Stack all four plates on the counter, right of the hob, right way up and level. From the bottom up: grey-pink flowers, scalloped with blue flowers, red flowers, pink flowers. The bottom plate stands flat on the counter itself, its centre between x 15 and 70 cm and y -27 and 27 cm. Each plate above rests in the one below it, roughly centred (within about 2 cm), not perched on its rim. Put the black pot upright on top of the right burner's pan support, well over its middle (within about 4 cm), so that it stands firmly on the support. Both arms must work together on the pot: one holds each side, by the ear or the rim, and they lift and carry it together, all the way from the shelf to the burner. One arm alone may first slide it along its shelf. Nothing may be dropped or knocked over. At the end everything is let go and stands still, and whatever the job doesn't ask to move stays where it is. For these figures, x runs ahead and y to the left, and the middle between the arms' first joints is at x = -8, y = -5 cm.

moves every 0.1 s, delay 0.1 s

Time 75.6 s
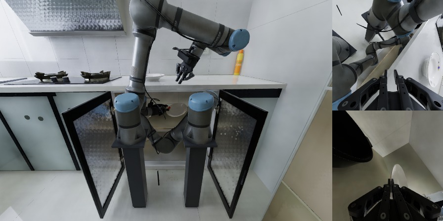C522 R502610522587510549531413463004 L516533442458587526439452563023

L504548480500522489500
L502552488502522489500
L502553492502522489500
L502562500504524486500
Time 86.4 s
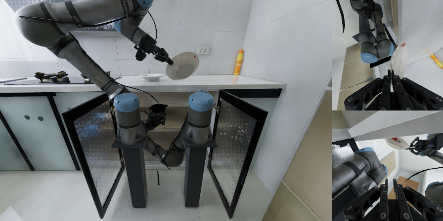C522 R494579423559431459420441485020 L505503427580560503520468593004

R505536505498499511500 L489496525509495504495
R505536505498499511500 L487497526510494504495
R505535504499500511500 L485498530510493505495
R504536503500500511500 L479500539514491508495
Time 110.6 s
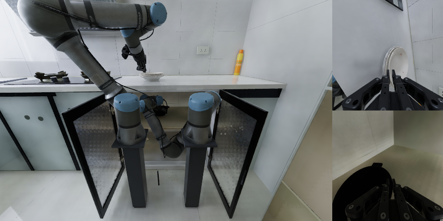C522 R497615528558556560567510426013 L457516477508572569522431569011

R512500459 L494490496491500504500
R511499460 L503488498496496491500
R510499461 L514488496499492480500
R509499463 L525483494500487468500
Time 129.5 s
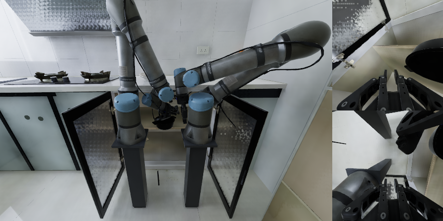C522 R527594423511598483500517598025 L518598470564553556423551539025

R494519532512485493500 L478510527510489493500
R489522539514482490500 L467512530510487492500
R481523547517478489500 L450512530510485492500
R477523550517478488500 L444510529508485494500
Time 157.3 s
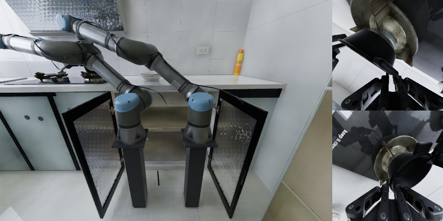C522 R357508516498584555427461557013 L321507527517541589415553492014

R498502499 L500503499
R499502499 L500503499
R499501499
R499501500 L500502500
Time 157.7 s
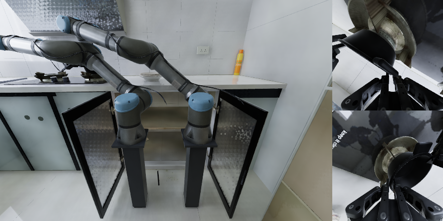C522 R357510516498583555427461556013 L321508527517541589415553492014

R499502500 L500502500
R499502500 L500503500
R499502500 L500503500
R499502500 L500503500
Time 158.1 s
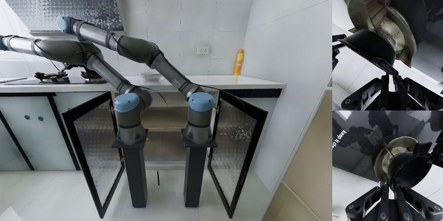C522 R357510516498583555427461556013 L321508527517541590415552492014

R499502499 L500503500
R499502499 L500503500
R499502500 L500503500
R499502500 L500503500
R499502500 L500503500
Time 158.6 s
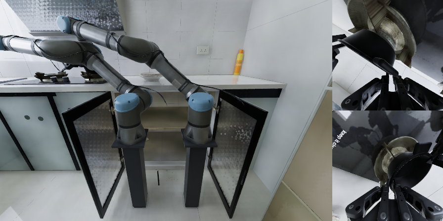C522 R357510516498583555427460556013 L321508527517541590415552492014

R499502499 L500502500
R499502499 L500502500
R499502500 L500502500
R499502500 L500502500
R499502500 L500502500
R499502499 L500502500
R499500500500500500515 L500501500499500500514
R500499500500500500515 L501500500500500500514
R500499500500500500515 L501500500500500500514
R501500500500500500506 L500500500501500500507
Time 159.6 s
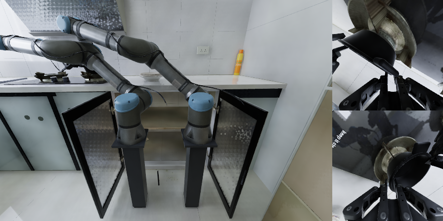C522 R357509516497583555428460556028 L321509527517541589415553492028

R501497499 L498497498
R501495498 L498495496
R502491496 L496493493
R502490495 L495493492
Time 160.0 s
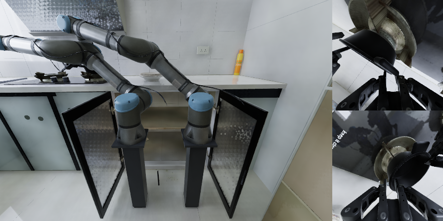C522 R357508516497583555428460556028 L321507526517541590415553492027

R504486493 L493489489
R504481492 L492488486
R513485487 L491488478
R520488484 L490490473
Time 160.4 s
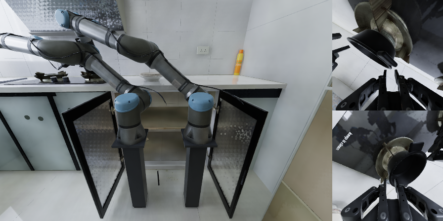C522 R359502513497583556428460556028 L318503521517541590415553492027

R528495480 L490492468
R528490480 L490489467
R526493481 L491490469
R523493482 L491490472
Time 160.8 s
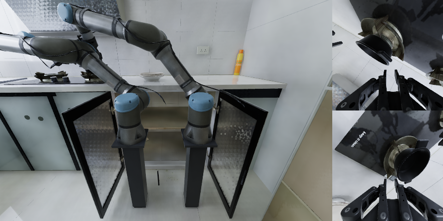C522 R369500506497583555428460556028 L315500510517541590415553492027

R518495486 L494493479
R514495489 L495495483
R507497495 L498497491
R503499497 L499498495
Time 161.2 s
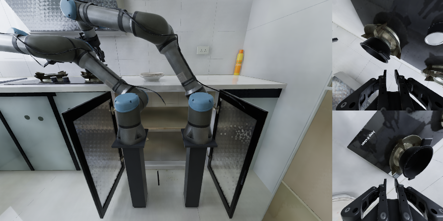C522 R374498502497583555428460556028 L313498503517541590415553492027

hold
hold
hold
hold
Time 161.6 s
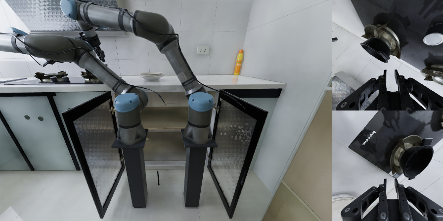C522 R374498502497583555428460556028 L313498503517541590415553492027

hold
hold
hold
hold
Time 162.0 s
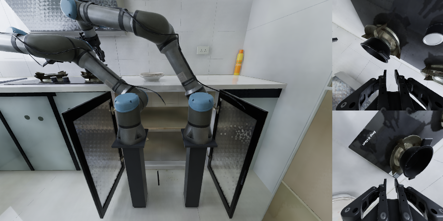C522 R374498502497583555428460556028 L313498503517541590415553492027

hold
hold
hold
hold
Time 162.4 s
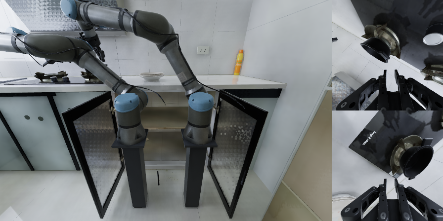C522 R374498502497583555428460556028 L313498503517541590415552492027

hold
hold
hold
hold
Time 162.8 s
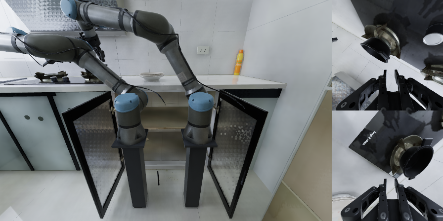C522 R374498502497583555428460556028 L313498503517541590415552492027

done
